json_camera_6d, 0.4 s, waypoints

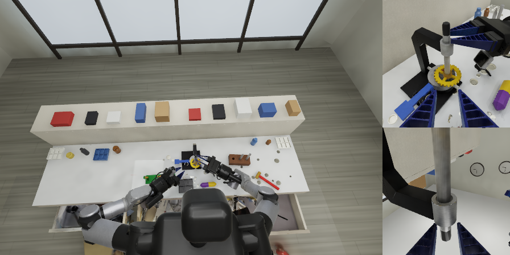R 39 200 1182, -89 -44 11, -44 78 -44, 28. L -59 269 1146, 67 -38 64, 69 63 -35, 30. Camera 1317, 0 -49 -87
{"right": {"position": [0.039, 0.200, 1.182], "rotation": [-0.105, 0.439, 0.892, -0.442, 0.783, -0.438], "gripper": 0.028}, "left": {"position": [-0.059, 0.269, 1.146], "rotation": [0.270, -0.679, -0.682, 0.692, 0.630, -0.353], "gripper": 0.030}}

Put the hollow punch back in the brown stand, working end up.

{"right": {"position": [0.031, 0.194, 1.183], "rotation": [-0.100, 0.439, 0.893, -0.450, 0.780, -0.434], "gripper": 0.027}, "left": {"position": [-0.059, 0.269, 1.146], "rotation": [0.270, -0.680, -0.682, 0.691, 0.630, -0.354], "gripper": 0.030}}
